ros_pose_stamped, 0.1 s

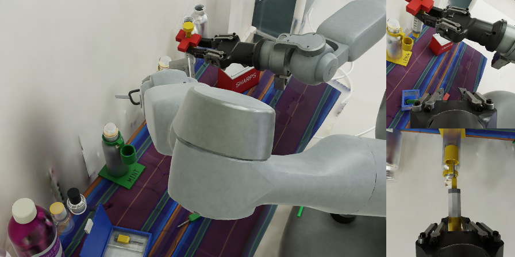R 560 -118 256, 97 3 -24, -4 100 -5, 25. L 416 6 225, -5 -64 -76, -87 -35 35, 29. Camera 141 676 1068, 29 -55 -78, -89 -46 0
right_pose: {position: {x: 0.5595, y: -0.1177, z: 0.2564}, orientation: {x: -0.030, y: 0.787, z: -0.008, w: 0.617}}
right_gripper: {position: 0.0249}
left_pose: {position: {x: 0.4159, y: 0.0063, z: 0.2251}, orientation: {x: 0.809, y: -0.477, z: 0.152, w: 0.309}}
left_gripper: {position: 0.0289}

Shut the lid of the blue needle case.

right_pose: {position: {x: 0.5693, y: -0.1218, z: 0.2568}, orientation: {x: -0.015, y: 0.780, z: -0.009, w: 0.625}}
right_gripper: {position: 0.0000}
left_pose: {position: {x: 0.4156, y: 0.0067, z: 0.2250}, orientation: {x: 0.809, y: -0.477, z: 0.152, w: 0.309}}
left_gripper: {position: 0.0298}
